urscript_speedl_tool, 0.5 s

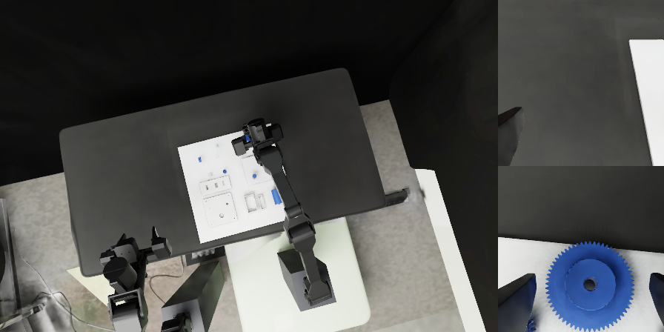R 17 1152 289, -20 83 52, 93 0 36, 65. L -328 935 -71, -18 65 74, 97 -1 24, 86. Camera 1203, 0 99 14, 100 0 0

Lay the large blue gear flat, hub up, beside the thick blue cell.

speedl(in_tool([-0.012, 0.001, 0.021, 0.00, 0.00, 0.00]), a=5) # right
rq_move(118) # right
speedl(in_tool([0.000, 0.000, 0.000, 0.00, 0.00, 0.00]), a=5) # left
rq_move(0) # left
